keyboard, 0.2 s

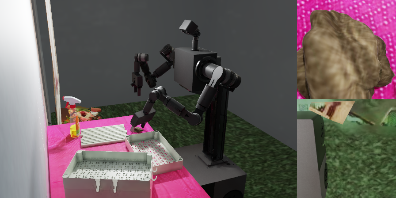R -93 742 2190, 1 100 -1, -34 1 94, 86. L -74 803 1641, -35 87 35, 71 0 70, 86. Camera 825, 0 34 94, 100 0 0

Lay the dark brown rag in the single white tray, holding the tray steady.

L> f3 x1
